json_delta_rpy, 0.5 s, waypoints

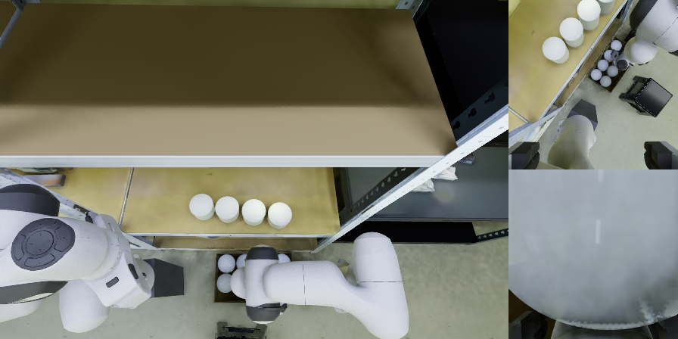R 10 -173 -411, 4 -50 -87, 100 9 0, 78. L 33 224 442, 2 -2 -100, -81 -59 0, 78. Camera -23 -48 1092, 41 0 -91, 2 -100 1

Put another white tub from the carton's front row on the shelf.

{"right": {"position": {"x": -2.6, "y": -8.3, "z": 2.1}, "rotation": {"roll": -0.2, "pitch": -0.3, "yaw": 0.0}}, "left": {"position": {"x": 0.7, "y": 0.2, "z": 0.8}, "rotation": {"roll": -0.2, "pitch": 0.1, "yaw": 0.1}}}
